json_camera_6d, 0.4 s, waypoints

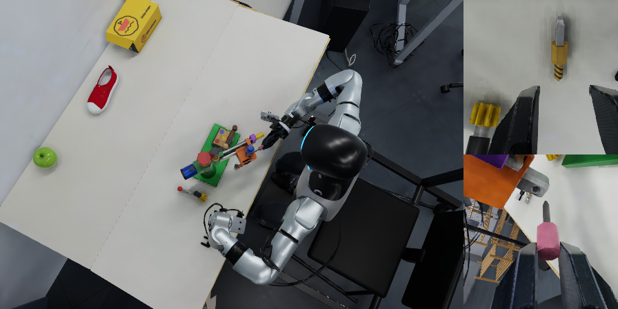R 116 -29 1115, -68 73 3, -23 -25 94, 12. L -53 231 1071, -13 22 97, -20 95 -24, 32. Camera 1159, 0 -24 -97
{"right": {"position": [0.116, -0.029, 1.115], "rotation": [-0.694, -0.636, -0.337, -0.225, -0.253, 0.941], "gripper": 0.012}, "left": {"position": [-0.053, 0.231, 1.071], "rotation": [0.971, 0.225, 0.083, -0.199, 0.950, -0.239], "gripper": 0.032}}

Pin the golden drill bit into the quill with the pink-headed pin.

{"right": {"position": [0.116, -0.024, 1.110], "rotation": [-0.701, -0.630, -0.334, -0.233, -0.240, 0.942], "gripper": 0.000}, "left": {"position": [-0.053, 0.231, 1.071], "rotation": [0.971, 0.225, 0.083, -0.199, 0.950, -0.241], "gripper": 0.031}}
